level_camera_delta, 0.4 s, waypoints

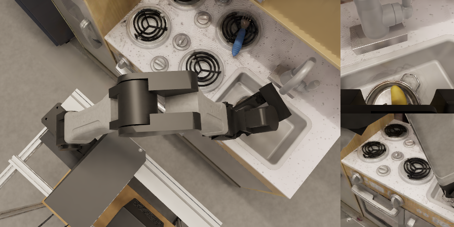R 236 853 160, 62 69 38, 49 3 -87, 36. Camera 884, 0 98 19, 100 0 0

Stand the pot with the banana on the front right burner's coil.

R504428493498492497501
